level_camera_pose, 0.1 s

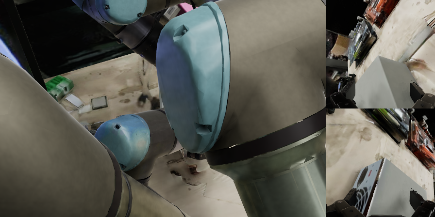R 37 641 671, 68 72 -13, 51 -59 -62, 88. L 70 635 576, 55 53 64, -9 80 -59, 88. Camera 719, -5 73 68, 100 7 0
R509660418568572487551441438088 L517659394555553564491580441088

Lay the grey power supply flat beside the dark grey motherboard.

R509661417569571487551440438088 L517659395555553565491581442088
